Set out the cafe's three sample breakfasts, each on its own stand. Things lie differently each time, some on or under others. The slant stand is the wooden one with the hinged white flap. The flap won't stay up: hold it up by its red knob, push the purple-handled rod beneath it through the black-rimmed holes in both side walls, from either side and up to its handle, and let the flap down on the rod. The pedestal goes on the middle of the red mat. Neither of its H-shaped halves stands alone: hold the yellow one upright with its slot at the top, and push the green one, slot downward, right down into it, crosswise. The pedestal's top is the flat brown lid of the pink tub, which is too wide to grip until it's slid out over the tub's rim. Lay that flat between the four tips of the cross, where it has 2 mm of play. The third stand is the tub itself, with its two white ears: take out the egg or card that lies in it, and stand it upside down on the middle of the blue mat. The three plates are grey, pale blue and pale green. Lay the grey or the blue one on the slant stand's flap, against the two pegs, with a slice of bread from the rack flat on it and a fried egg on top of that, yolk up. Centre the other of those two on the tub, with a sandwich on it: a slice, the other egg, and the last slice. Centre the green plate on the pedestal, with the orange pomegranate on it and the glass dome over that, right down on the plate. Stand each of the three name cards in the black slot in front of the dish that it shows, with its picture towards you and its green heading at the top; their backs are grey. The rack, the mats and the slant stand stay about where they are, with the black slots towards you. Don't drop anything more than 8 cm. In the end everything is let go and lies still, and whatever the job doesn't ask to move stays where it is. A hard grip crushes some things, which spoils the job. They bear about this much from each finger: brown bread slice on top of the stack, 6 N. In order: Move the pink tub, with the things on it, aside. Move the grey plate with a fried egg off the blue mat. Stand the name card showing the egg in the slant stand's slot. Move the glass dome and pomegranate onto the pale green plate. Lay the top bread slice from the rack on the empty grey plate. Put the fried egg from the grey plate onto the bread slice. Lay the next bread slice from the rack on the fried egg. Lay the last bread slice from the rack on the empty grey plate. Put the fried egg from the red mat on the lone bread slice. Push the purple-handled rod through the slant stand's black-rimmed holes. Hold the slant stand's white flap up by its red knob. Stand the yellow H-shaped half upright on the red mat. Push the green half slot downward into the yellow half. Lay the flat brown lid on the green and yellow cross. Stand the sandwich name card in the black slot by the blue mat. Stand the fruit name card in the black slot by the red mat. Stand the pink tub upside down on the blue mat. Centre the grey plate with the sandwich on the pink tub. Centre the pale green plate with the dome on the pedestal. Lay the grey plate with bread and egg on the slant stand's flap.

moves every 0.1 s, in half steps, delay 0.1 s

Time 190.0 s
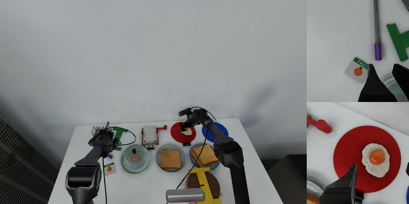C546 R553727413485594530589499546090 L429722362478597512559503581037

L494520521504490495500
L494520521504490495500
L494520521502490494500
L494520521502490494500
